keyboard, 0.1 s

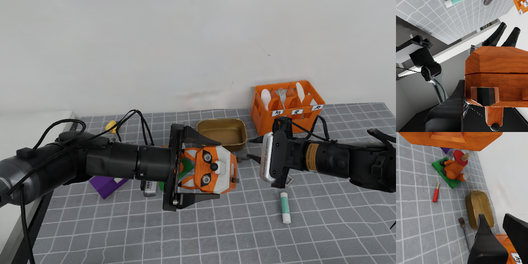R 113 415 304, -62 57 54, 14 -59 79, 26. L 13 343 211, 95 30 7, 8 -46 89, 82. Camera 616, -3 75 66, 100 3 0

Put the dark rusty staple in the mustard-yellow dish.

R> a1 r10 s15 k1 q2 j3 L> x41
